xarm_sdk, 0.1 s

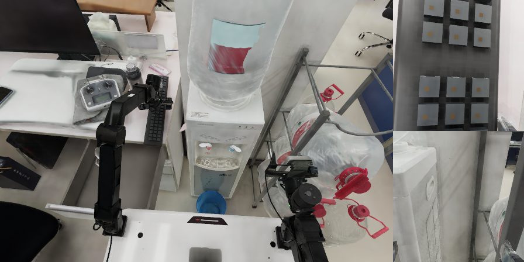R 245 -290 166, 100 1 -5, 1 -100 0, 88. L 545 243 32, 44 4 -90, 8 -100 0, 81. Camera -124 3 838, 56 4 -83, 7 -100 0
right.set_servo_cartesian([245.4, -290.3, 166.0, 178.8, -86.9, 1.7])
right.set_gripper_position(850)
left.set_servo_cartesian([545.3, 242.9, 32.3, -179.8, -26.4, 4.4])
left.set_gripper_position(780)

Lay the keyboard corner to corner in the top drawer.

right.set_servo_cartesian([245.4, -290.3, 166.2, 179.0, -87.0, 1.5])
left.set_servo_cartesian([542.8, 241.6, 26.4, -179.9, -25.6, 4.3])
left.set_gripper_position(850)
